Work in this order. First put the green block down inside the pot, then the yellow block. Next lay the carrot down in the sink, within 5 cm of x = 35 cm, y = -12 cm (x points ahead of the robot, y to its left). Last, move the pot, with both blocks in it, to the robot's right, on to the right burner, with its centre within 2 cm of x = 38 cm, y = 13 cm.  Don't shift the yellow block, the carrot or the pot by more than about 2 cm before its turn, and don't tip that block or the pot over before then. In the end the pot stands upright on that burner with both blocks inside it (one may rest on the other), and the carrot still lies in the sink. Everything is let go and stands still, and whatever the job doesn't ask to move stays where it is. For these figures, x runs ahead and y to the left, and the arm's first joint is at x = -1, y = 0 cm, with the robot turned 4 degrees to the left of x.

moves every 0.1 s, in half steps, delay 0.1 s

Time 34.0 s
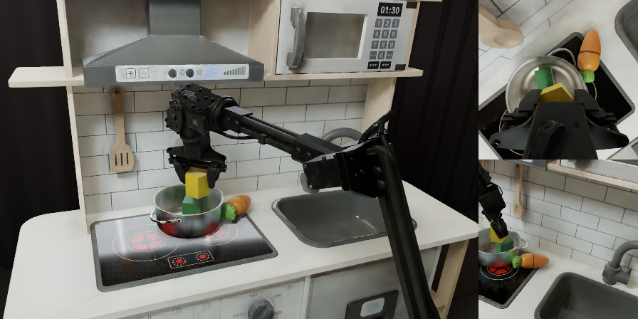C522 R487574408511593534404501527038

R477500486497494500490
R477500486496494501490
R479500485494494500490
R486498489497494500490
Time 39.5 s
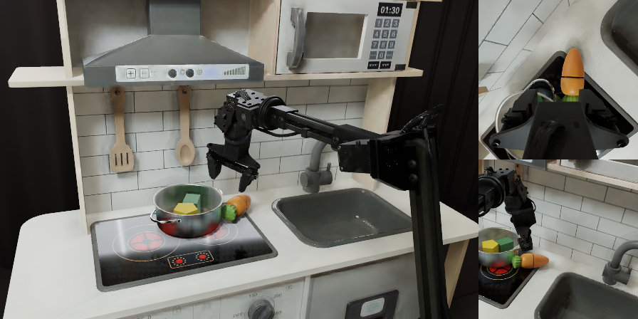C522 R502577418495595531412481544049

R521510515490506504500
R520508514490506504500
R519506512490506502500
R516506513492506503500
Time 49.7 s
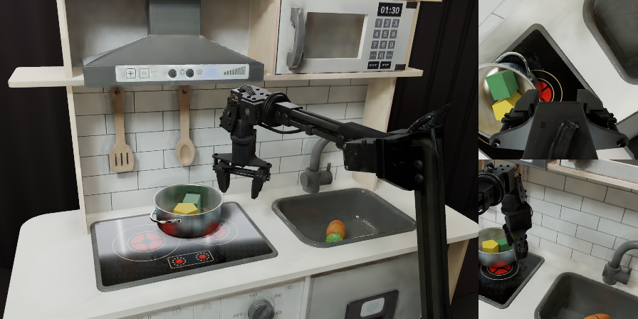C522 R504577407502599512404499529045

R476498490501500496500
R477500489
R479498490499498496500
R480498492
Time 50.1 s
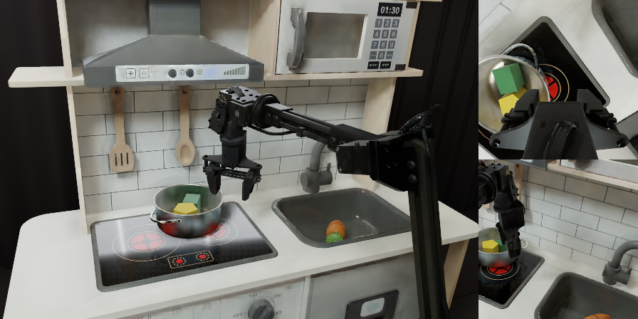C522 R500577406504599512404500529045

R480498492
R481500490
R486498492
R491496494
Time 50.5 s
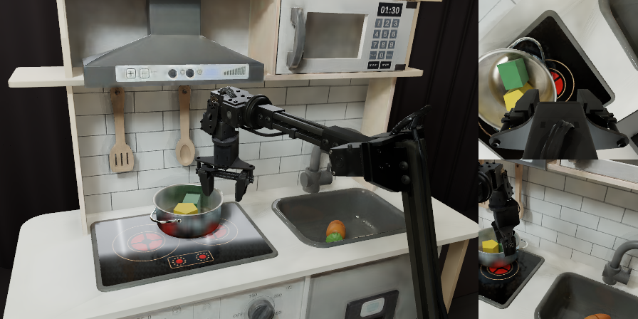C522 R498578405504599511404501529045

R494496497
R496496499
R496494499
R496496496
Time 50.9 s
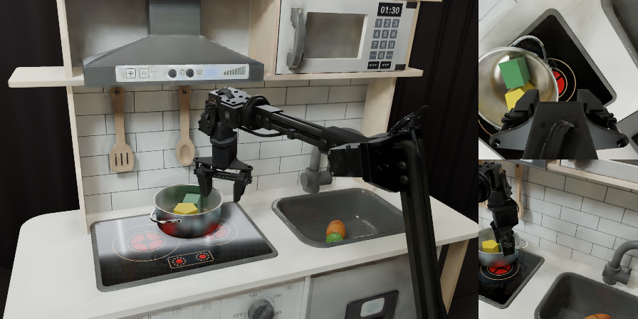C522 R497577405505599511404501529045

R497498497
hold
hold
hold
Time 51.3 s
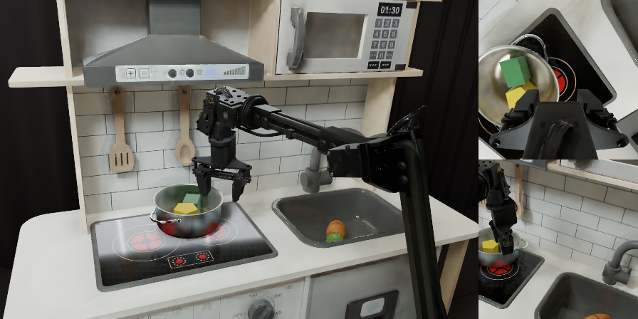C522 R497577404505599512404502529045

R499516499500500497477
R497528497500498497477
R497526497499498499486
R500526497
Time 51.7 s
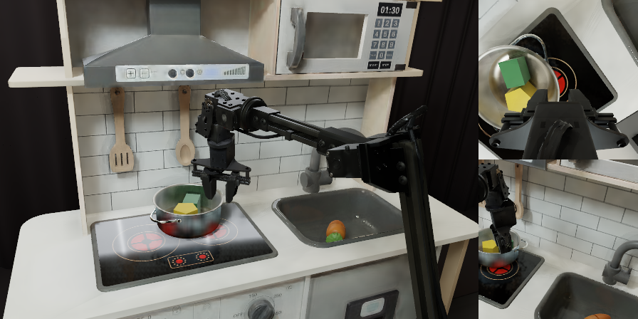C522 R497579404506599512404503529023

R500524497
R500524497
R501516499
R500514500
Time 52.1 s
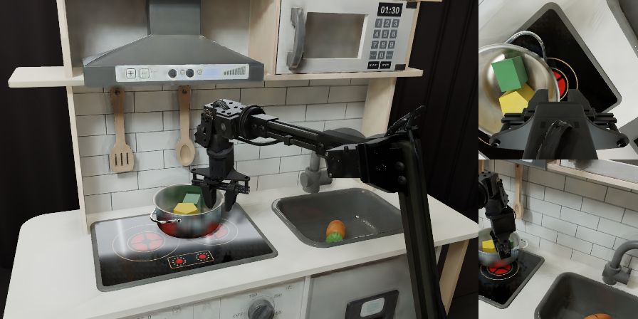C522 R497582404506599511404503529022

R500518500
R501520499
R501522499
R501516499
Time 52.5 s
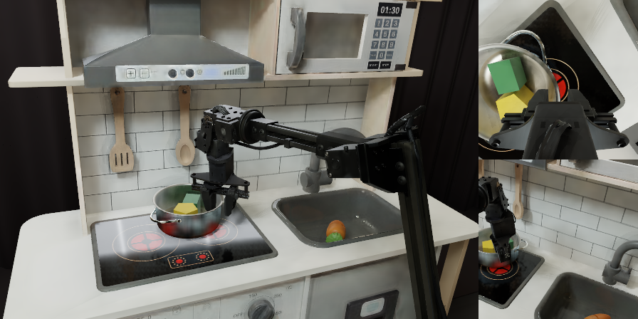C522 R497585404506599512404503529022

R501510499
R501508499
R500506500
R500506500
R500506500
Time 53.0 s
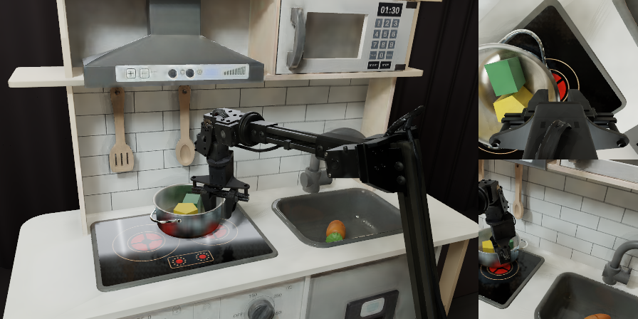C522 R497586404506599512404503529022

R500506500
hold
hold
hold
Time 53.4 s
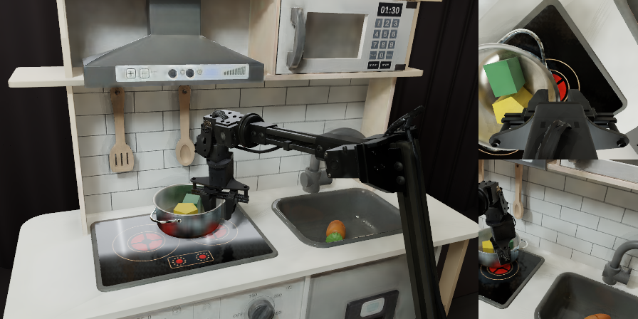C522 R497586404506599511404503529022

R501502499500500500478
R500500500500500500478
R500498500500500500490
R501498499500498500493
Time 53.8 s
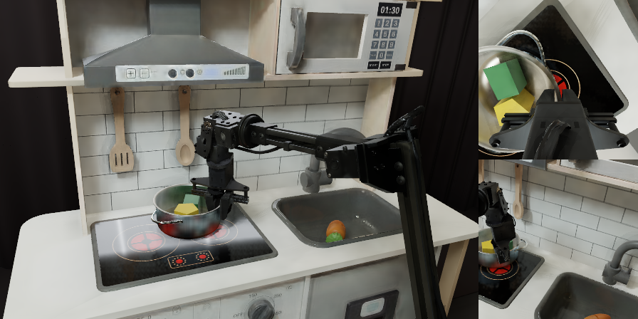C522 R497586404506599512404502529008

R500498500500498500493
R501500499500500500493
R507472501504500510493
R514440500506500520493
R533454498504500515493
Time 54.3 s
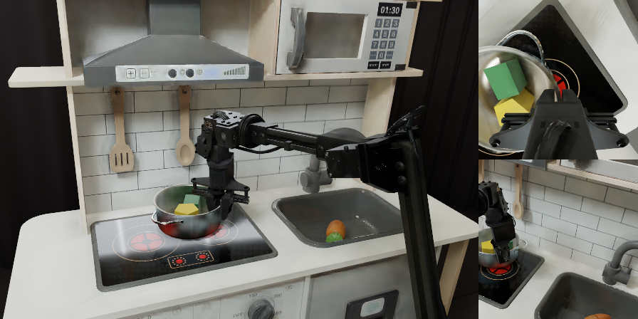C522 R497584403503599512404500527007

R545474499504504510493
R545488502504504507494
R537486502506502506494
R520484503504502504494
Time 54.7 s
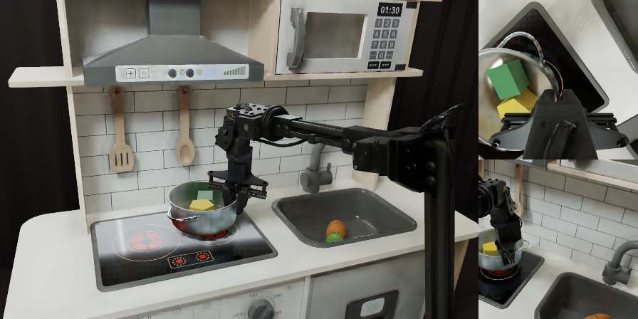C522 R504582402501599512404497528007

R510496504504502504494
R506506506
R506506506
R506504506
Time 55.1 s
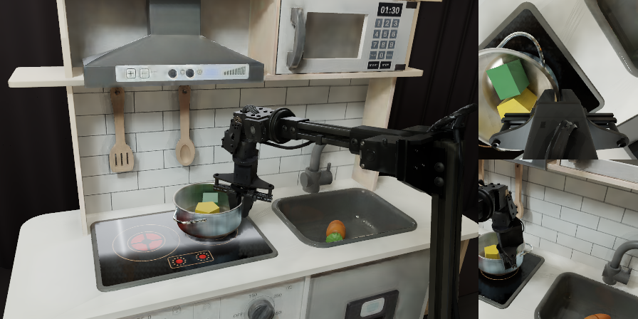C522 R506584402500599513404497529007

R506506506
R507506504
R506502506
R504496504
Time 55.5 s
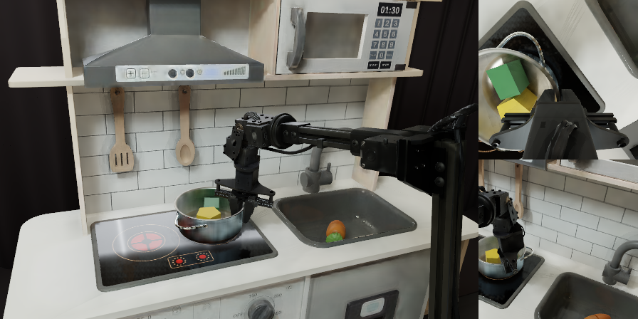C522 R506586402500599514404496528007

R506494506
R503494506
R503494506
R504496504
R504496504
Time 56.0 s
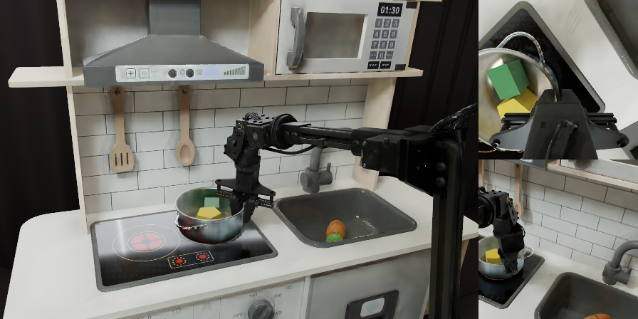C522 R506586402500599514404496529007

R500496503
hold
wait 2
R500494500499500501539
R499490501501500501539
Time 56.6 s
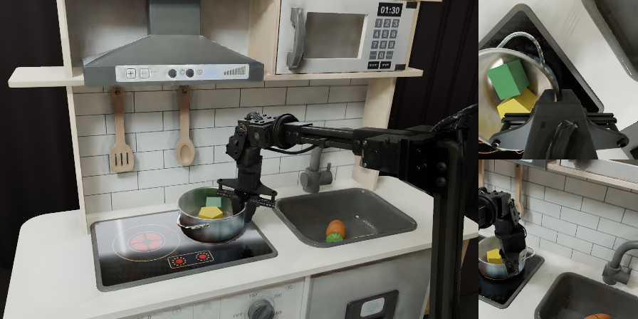C522 R507586402499599514404495529015

R500460500500500500529
R501432501499500499509
R535426487
R570438474
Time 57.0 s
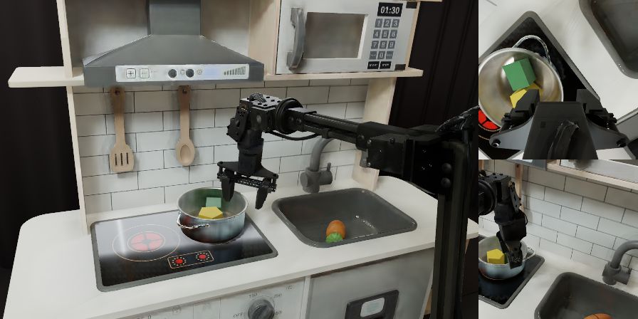C522 R508575402497599515404493527044

R573460476
R552486484
R534502485
R527504490
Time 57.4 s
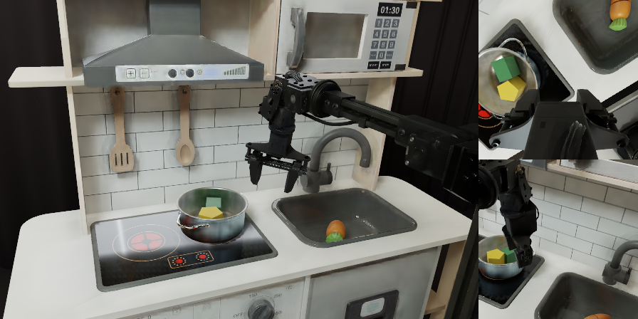C522 R519569398497599516404493528044

R525502491
R520504491
R518504493
R515504493
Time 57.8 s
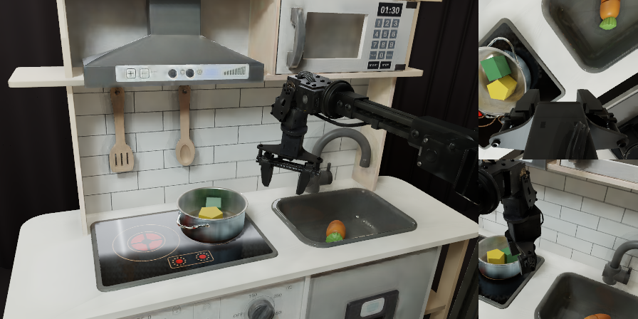C522 R522569397497599517404492528044

R517506491
R514506494
R510504496
R504506496
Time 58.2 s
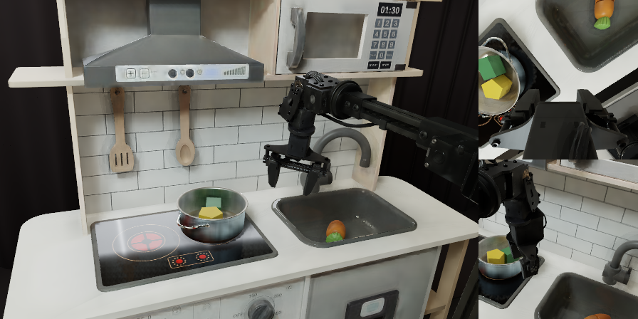C522 R525569397497599517404493529044

R503506497
R501506499
R501506499
R500504497
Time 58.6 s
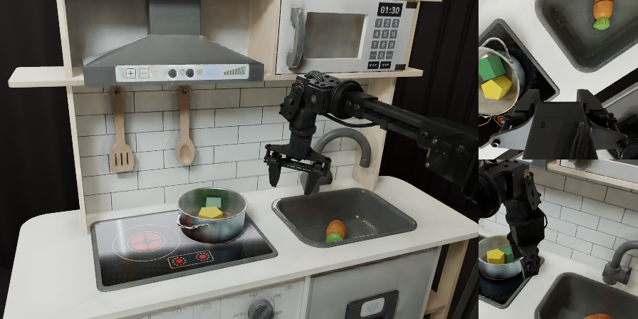C522 R525569397497599516404493529044

R501504499
hold
hold
hold
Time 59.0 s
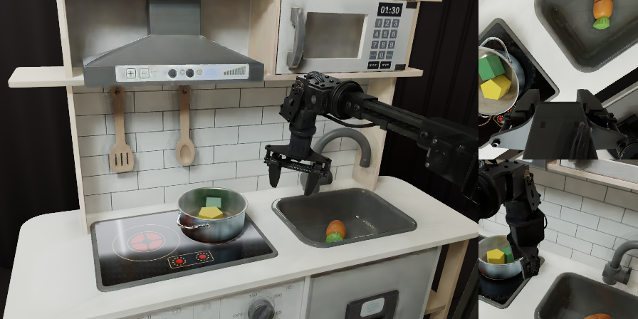C522 R525569396497599516404493529044

hold
hold
hold
hold
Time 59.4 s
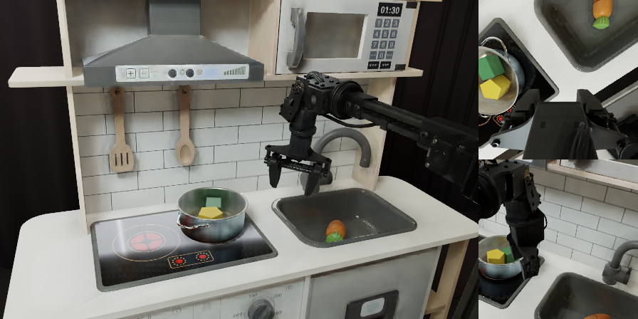C522 R525569396498599516404493529044

done
